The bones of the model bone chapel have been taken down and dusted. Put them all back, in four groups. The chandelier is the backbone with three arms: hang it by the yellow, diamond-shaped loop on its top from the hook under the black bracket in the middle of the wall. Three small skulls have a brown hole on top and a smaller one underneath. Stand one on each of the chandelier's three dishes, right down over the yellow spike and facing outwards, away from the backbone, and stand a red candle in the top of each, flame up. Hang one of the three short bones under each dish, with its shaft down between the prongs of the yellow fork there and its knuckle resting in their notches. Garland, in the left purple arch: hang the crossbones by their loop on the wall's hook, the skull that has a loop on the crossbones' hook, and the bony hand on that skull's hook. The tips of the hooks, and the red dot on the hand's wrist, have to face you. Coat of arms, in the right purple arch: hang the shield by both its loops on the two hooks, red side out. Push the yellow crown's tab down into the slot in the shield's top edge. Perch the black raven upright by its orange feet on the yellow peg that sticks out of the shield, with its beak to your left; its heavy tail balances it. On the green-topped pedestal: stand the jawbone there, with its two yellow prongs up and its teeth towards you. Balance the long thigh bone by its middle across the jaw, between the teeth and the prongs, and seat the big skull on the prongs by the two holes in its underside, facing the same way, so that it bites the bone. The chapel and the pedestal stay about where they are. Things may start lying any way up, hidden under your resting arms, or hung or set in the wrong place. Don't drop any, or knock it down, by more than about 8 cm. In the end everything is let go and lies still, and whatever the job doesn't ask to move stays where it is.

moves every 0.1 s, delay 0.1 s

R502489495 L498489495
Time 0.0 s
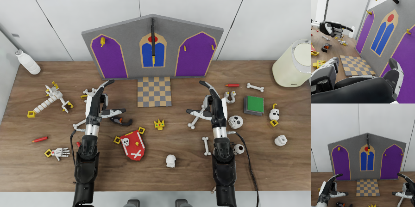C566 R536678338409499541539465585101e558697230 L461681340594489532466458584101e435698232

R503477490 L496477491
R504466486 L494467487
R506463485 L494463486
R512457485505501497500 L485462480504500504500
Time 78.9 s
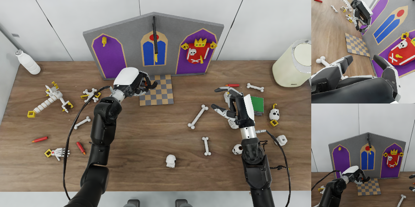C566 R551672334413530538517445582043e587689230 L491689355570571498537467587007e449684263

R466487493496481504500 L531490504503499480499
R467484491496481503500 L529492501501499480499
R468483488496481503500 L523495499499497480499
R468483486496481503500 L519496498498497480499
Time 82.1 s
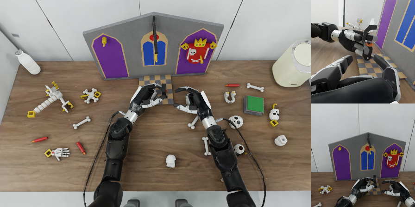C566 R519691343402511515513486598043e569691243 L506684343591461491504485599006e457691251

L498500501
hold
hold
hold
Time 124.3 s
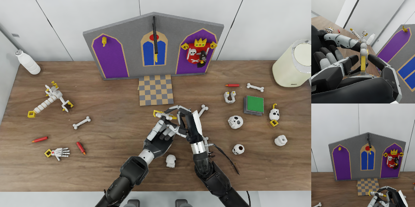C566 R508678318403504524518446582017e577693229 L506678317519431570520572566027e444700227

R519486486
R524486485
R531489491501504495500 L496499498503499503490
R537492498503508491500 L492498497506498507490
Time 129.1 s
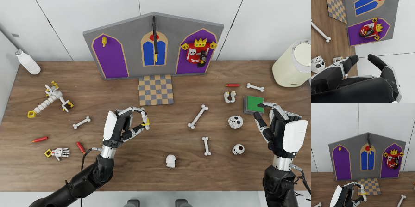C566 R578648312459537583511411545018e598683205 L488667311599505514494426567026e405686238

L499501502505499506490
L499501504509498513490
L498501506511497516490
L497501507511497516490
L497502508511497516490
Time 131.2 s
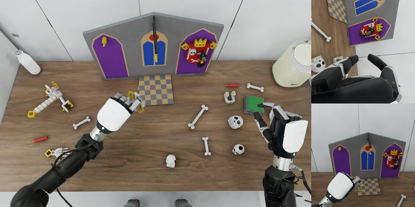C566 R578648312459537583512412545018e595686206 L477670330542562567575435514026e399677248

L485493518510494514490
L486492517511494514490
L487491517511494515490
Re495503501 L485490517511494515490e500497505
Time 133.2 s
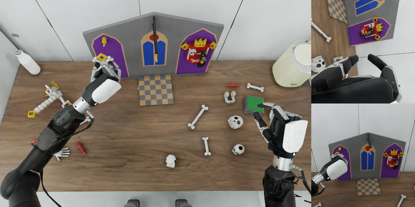C566 R578648312459537583511412545018e593687206 L452649357473510596596502527026e396666259

L502500509
L502499508
L503498508
L503498508
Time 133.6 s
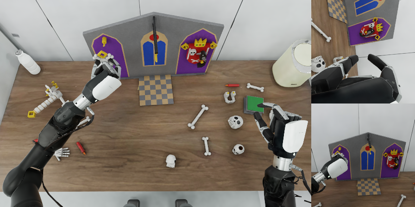C566 R578648312459537583511412545018e593687206 L451649360473510596596502527026e398666261

L503499507
L502499504e507504503
L503499501e505505501
L502499500
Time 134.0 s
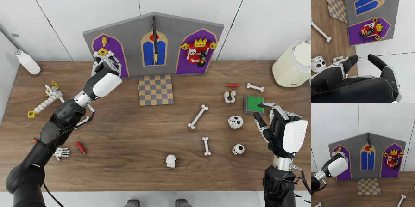C566 R578648312459537583511412545018e593687206 L452648362474509596596502526026e399666262

hold
L502501499
L502501499
hold
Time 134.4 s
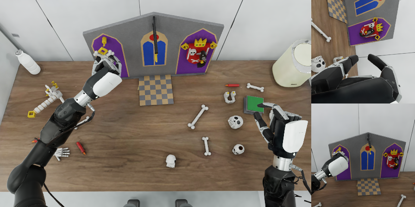C566 R578648312459537583511412545018e593687206 L452648362474509596596502526026e400666262

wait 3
L500499503
L500498506500501500490
L500498505
L500497503
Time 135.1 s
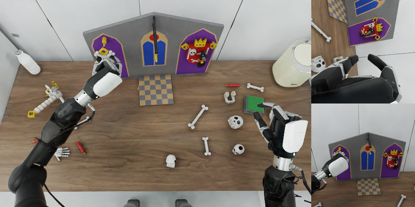C566 R578648312459537583511412545018e593687206 L452649363475510596597502525026e400666263

L500497501
L500498501
L500498501
hold
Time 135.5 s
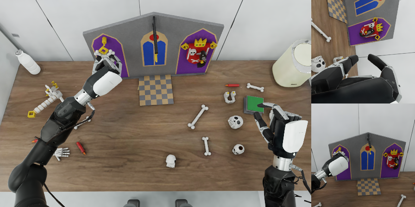C566 R578648312459537583511412545018e593687206 L452649363475510596597502525026e400666263

hold
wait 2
L500499503
L500499506
L500499508
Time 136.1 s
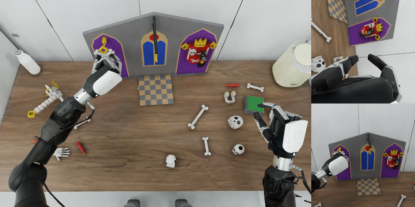C566 R578648312459537583511412545018e593687206 L452648364475510596597502525026e401665264

L500499508
L500500508
L500500506
L501500503
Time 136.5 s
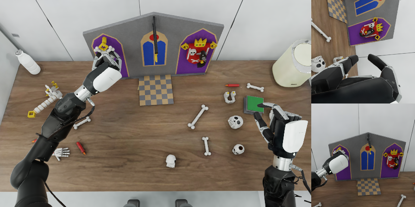C566 R578648312459537583511412545018e593687206 L452648367475510596597502525026e402665266

Le504504500
Le503504499
hold
hold
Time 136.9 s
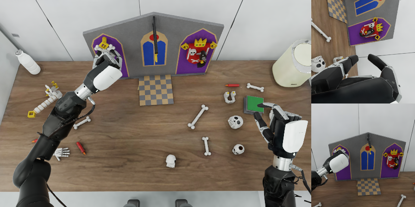C566 R578648312459537583511412545018e593687206 L452647367475509596597501525026e403665266

hold
hold
hold
hold
hold
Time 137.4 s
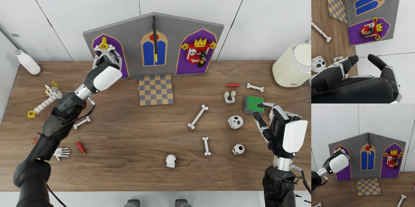C566 R578648312459537583511412545018e593687206 L452648367475509596597501525026e403665266

hold
L500500504
L500501507
L500501508
L500501505
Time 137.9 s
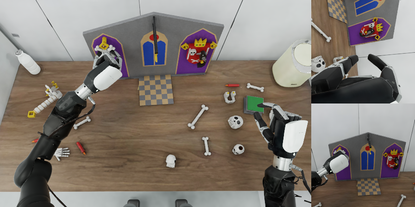C566 R578648312459537583511412545018e593687206 L452649369475511596597502525026e404666267

L501503502
L500506500e507508498
L500506500e507509497
L500504500
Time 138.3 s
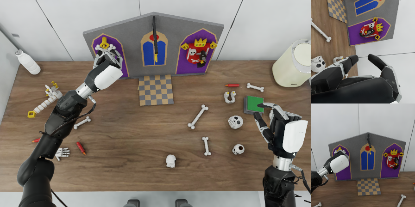C566 R578648312459537583511412545018e593687206 L452650369475509596597502525026e406666267

L499502500
hold
hold
R504504500501498494525 L500501500500499500540
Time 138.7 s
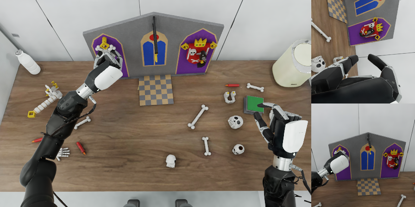C566 R578648312459537583511412545018e594686206 L452650369475509596597501525026e406668267

R508509501501497488525 L500501500500499500540
R514515502500497483515 L505496493500500500540
R516518502499497482505 L509490486500500500523
R517521502498497481500 L514484478501501499513
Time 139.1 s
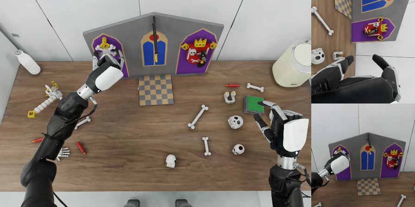C566 R580652313462543582492410543039e600682206 L454650367475510596597501525066e406668265

R517521502498497480500 L515482475501501499506
R517519502499497480500e532469500 L504488474499501492500
R516518503499496481500e534466503 L494493474497502484500
R516520503498496480500 L485500477495502481500
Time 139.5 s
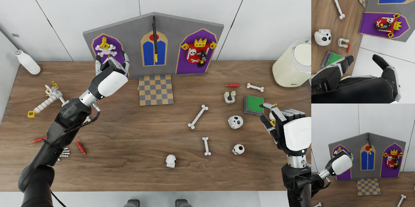C566 R586658314472551581467416542039e610673206 L458644358479514597597491523068e404671261

R516521503498496480500 L482504479494502481500
R516519504498497481500e524469508 L481505480495502481500
R516517504499497481500e524466510 L481504480495501481500
R516518504499496479500 L482504480495501481500
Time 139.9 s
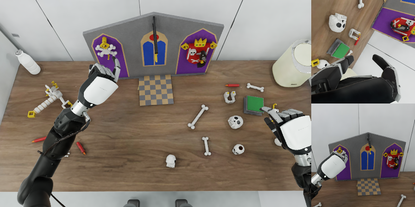C566 R591666314483559579444428542039e618663208 L451646351487527595592468522069e403677252

R516518504499496480500 L483504480495502481500
R515517504499497481500 L482504480494502481500
R514516503499497481500e515472512 L482505480494502481500
R514515503500496481500e515469514 L483505480494501481500
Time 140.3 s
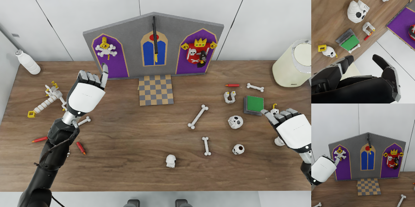C566 R596673315495563577426446540039e623655212 L444648344499537593581446522069e402681244

R515516502500495480500 L483505480495501481500
R515516503499496481500 L483505480495502481500
R515515503500496481500 L482505480494501481500
R514514503500496481500 L482504480494501481500
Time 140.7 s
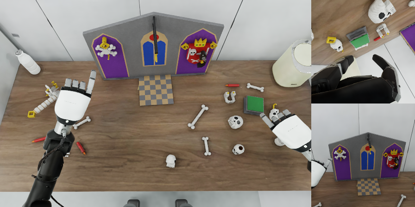C566 R602681316508563577412469535039e627647216 L438649337513543589565429525069e402685235

R514514503500496481500e506483512 L483504479495501481500
R514514503500496481500e505483512 L482505480495501481500
R515516502500496481500 L483505480494502480500
R514515502500496481500 L482504480494501481500
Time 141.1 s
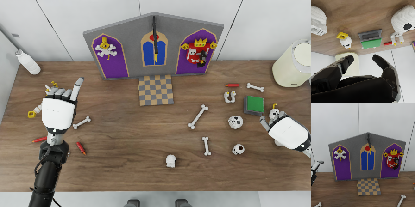C566 R607687316520560577405493530039e628643220 L432650329528544585544415529069e403688226

R514515502500496482500 L482503480495501482500
R514514503500496482500 L482504480495501481500
R516514504500496481500 L482505480494501481500
R515513503500496482500 L483505480494501481500
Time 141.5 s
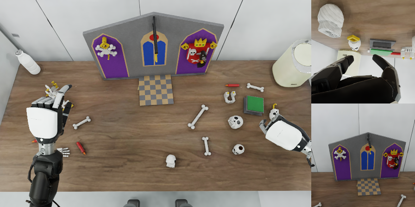C566 R612695317530554578405519523039e628642222 L426651322542540581522409534069e404689217

R513510504500497485500 L485505481495501483500
R508506503501499490500 L489504487496501489500
R506504503501499493500 L491504489496501491500
R504503501500499495500 L493503490497501491500
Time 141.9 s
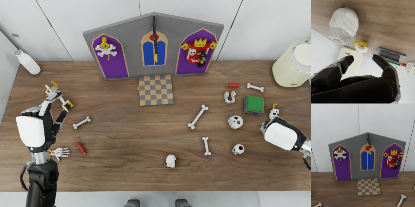C566 R616698318536549579408534521039e628641224 L421652317551536578505408539069e405690211

R503503501500499496500 L493503491497501492500
R503503501501499496500 L494503493497501493500
R503502501501500497500 L496502495498500496500
L496501495498500496500e505503495
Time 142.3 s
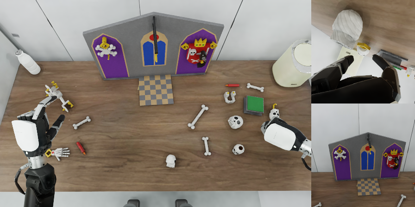C566 R617699318538547580410538521039e628641225 L419653314555533577497409542069e405690207

L497502494497501494500
L496502494498501493500
L497501495498501496500
L499501498
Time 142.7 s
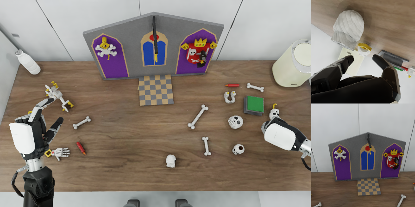C566 R618699318539547580410539521039e628641225 L418653312558531575491411544069e406691205

hold
hold
hold
R503505508
R506509514499499500500
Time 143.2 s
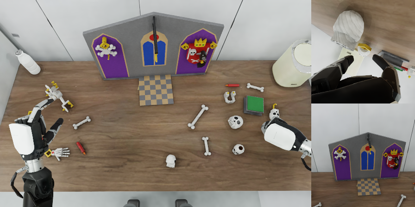C566 R618700318539546580410539521039e628642226 L418654312559531575491411545069e406691205

R505508513
R505505513
R504505512
R504505511
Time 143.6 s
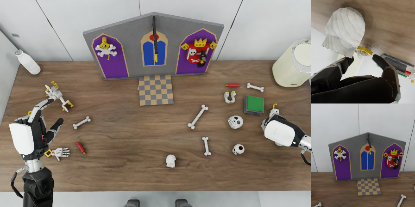C566 R620703323538547580410539520039e626645230 L418654312559531575491411545069e406691205

R502504509
R502503508
R502504507
R502504507
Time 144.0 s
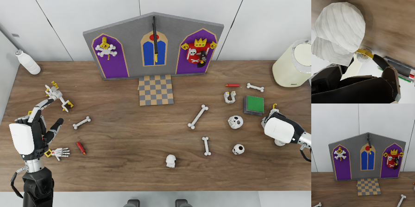C566 R621704326538547579410539520039e624647234 L418654312559531575491411545069e406691205

R502504507
R502502506
R501501503
R500500501
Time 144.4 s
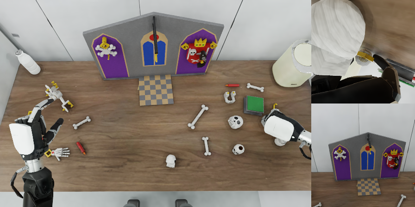C566 R622705328538547579410539520039e623648237 L418654312559531575491411545069e406691205

hold
hold
R499500500500500500460
R499500500500500500460
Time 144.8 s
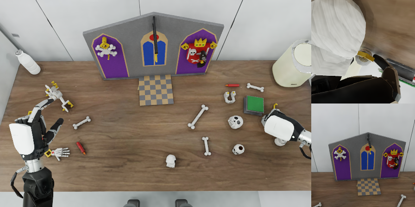C566 R622705328538547579410539520035e623648237 L418654312559531575491411545069e406691205

R499500500500500500471
R500500500500500500471
R500500500500500500471
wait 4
R500488500 L514505499500501504483
